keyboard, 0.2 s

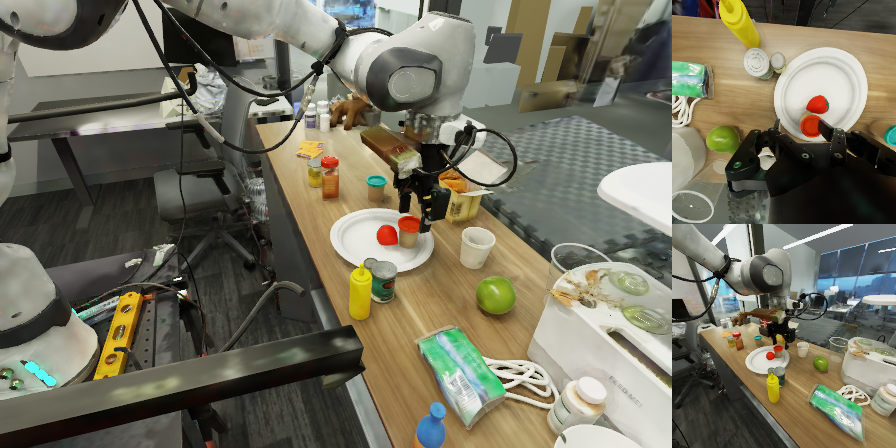R 149 412 579, -4 100 -4, -38 2 93, 66. Camera 505, 0 59 81, 100 0 0

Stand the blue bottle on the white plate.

> a3 r3 s27 k1 q2 j1
